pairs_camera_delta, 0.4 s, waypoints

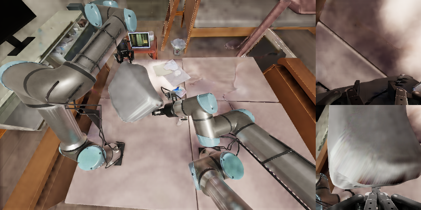R -23 49 538, -68 19 71, 71 -8 70, 1. L -230 -296 678, 6 74 66, 80 -43 41, 57. Camera 766, -2 -42 -91

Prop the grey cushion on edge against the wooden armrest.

R: position x=-30 y=+6 z=+5 rotation rx=+0.1 ry=-0.4 rz=+1.6 grip=-1 | L: position x=-9 y=+2 z=+4 rotation rx=-1.3 ry=-0.5 rz=+3.6 grip=-1
